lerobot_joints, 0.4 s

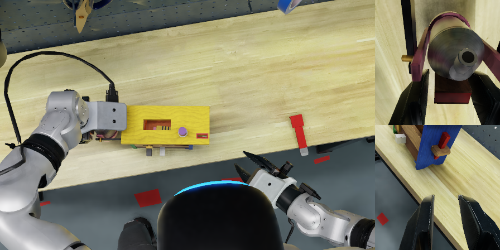R joints -10 -52 63 -2 11 -18 -20, 183 -83 71, 69 59 -43, 72 -62 31, 25. L joints -74 58 -87 17 -10 21 -55, 280 207 64, -1 -1 -100, -100 7 1, 39. Camera 103 32 1029, 17 -2 -99, -11 -99 0
{"right_j1.pos": -9.8, "right_j2.pos": -52.5, "right_j3.pos": 62.7, "right_j4.pos": -1.7, "right_j5.pos": 11.4, "right_j6.pos": -17.8, "right_j7.pos": -20.1, "right_grip.pos": 30, "left_j1.pos": -74.5, "left_j2.pos": 58.2, "left_j3.pos": -86.6, "left_j4.pos": 17.4, "left_j5.pos": -10.0, "left_j6.pos": 21.4, "left_j7.pos": -54.8, "left_grip.pos": 47}

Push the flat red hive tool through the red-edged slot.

{"right_j1.pos": -4.1, "right_j2.pos": -55.5, "right_j3.pos": 58.0, "right_j4.pos": -1.4, "right_j5.pos": 27.5, "right_j6.pos": -19.4, "right_j7.pos": -20.2, "right_grip.pos": 57, "left_j1.pos": -74.5, "left_j2.pos": 58.2, "left_j3.pos": -86.6, "left_j4.pos": 17.4, "left_j5.pos": -10.0, "left_j6.pos": 21.4, "left_j7.pos": -54.8, "left_grip.pos": 48}
